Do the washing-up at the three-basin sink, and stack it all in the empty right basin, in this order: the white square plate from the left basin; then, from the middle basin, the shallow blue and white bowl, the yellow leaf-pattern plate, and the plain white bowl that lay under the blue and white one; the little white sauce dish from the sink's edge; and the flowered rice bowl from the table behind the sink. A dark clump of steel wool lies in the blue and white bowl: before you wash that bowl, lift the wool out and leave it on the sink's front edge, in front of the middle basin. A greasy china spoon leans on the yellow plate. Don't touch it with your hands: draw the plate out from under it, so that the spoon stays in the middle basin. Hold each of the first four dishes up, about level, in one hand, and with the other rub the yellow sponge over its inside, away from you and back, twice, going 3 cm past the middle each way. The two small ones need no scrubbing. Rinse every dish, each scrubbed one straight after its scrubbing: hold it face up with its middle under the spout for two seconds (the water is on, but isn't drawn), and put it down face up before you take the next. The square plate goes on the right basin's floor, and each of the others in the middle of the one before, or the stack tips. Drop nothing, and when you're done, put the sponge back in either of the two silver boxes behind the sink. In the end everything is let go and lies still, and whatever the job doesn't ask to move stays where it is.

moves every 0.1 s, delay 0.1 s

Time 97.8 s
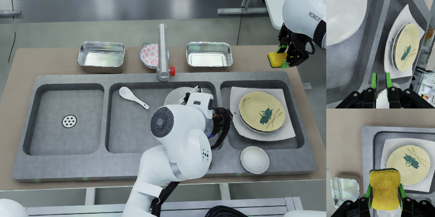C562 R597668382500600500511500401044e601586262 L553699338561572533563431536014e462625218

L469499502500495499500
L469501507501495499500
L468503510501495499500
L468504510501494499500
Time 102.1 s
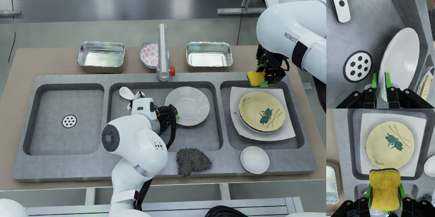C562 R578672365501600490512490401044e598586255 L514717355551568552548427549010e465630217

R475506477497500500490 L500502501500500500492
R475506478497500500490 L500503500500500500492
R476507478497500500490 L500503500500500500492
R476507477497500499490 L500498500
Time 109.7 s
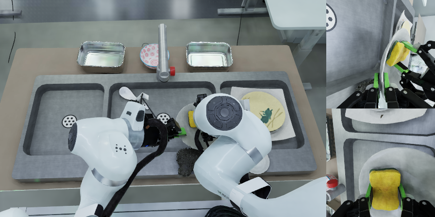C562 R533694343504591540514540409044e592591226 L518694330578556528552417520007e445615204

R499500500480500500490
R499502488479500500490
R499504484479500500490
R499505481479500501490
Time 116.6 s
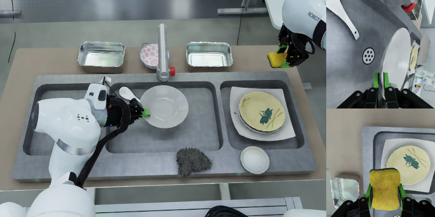C562 R597668382501600500511500401044e601586263 L489698348573560534554420526007e450611217

L519500491500499501493
L525499489
L531499486500500501493
L530499485
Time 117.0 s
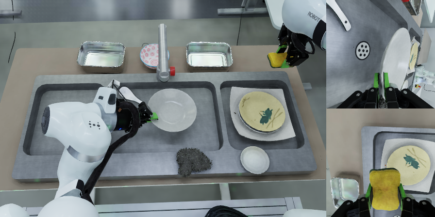C562 R597668382501600500511500401044e601586263 L497697344572561534555420526007e449612213

L530499487
L530499487
L531500485500500500493
L530500486
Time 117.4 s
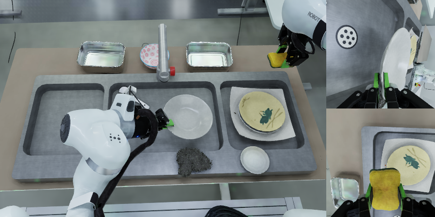C562 R597668382501600500511500401044e601586263 L510697338572561533555421526007e448614208

L531499490499500501493
L531499492
L533500497
L533502502
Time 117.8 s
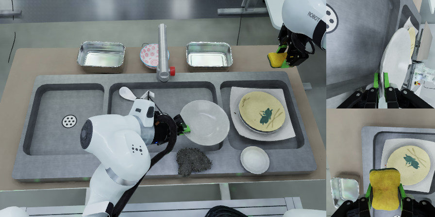C562 R597668382501600500511500401044e601586263 L523696333572562532555421527007e449617206

L534502505
L535501505
L535501504500500501493
L534503503
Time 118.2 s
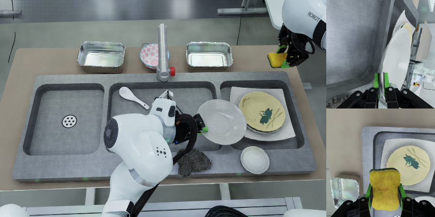C562 R597668382501600500511500401044e601586263 L538695334572562532555421527007e454620209

L533503507499500501493
L533503508
L531503514
L530504517500500501493
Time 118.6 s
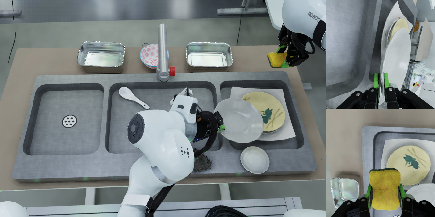C562 R597668382501600500511500401044e601586263 L551695336572562531556422527007e460624214

L529506521
L529505522
L529505522499501501493
L529505521
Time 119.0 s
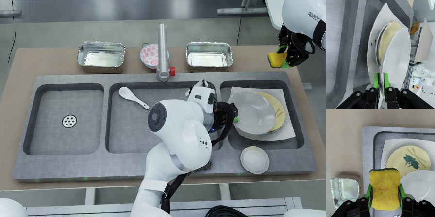C562 R597668382501600500511500401044e601586263 L563696344572563530557422527007e467630222

L528508520
L526510517
L517511509
L512511506
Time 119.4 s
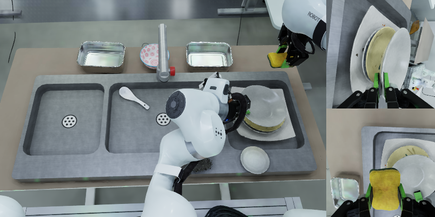C562 R597668382501600500511500401044e601586263 L573698351572563529557422527007e472637231

L509513505
L510515505
L508512505
L504510503
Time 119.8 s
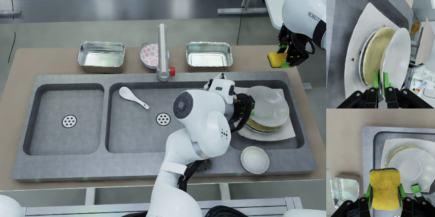C562 R597668382501600500511500401044e601586263 L577701353571563529558423527007e474640234

L502510502
L501513502
L501511503
L500509502
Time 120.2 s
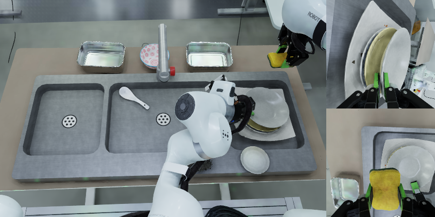C562 R597668382501600500511500401044e601586263 L579704353571563529557423527007e475642235

L499509502
L499509501
L500507502
L500504502499500500514
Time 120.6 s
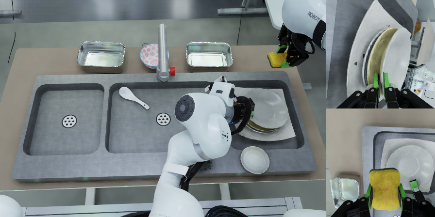C562 R597668382501600500511500401044e601586263 L579706353572563529557423527007e475643235

L500504502499500500508
L499504501499500500507
L498505500
L498505500
